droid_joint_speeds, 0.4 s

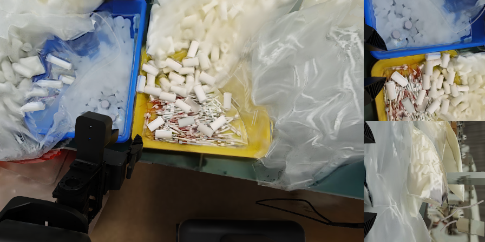R joints 9 -12 -57 -140 -3 55 77, 364 -437 246, 89 37 -27, 38 -92 -1, 94. L joints 32 32 52 -153 60 89 -8, 289 357 98, 58 -19 -79, -24 -97 6, 40. Camera 175 241 780, 22 0 -97, 2 -100 1

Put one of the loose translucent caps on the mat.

[0.00, 0.00, 0.00, 0.00, 0.00, 0.00, 0.00, 0.00, 0.13, 1.39, -0.48, 1.12, 1.72, -0.53, 1.27, 0.71]
